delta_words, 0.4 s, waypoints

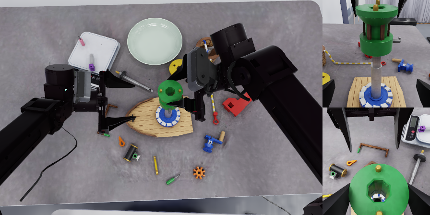R 26 523 216, -77 64 1, 1 0 100, 62. L -80 579 211, 98 20 7, 7 0 -100, 88. Camera 748, 0 95 32, 100 0 0

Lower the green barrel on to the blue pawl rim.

R left 1 down 10 tipaway 0 close 41 L right 0 tipaway 0
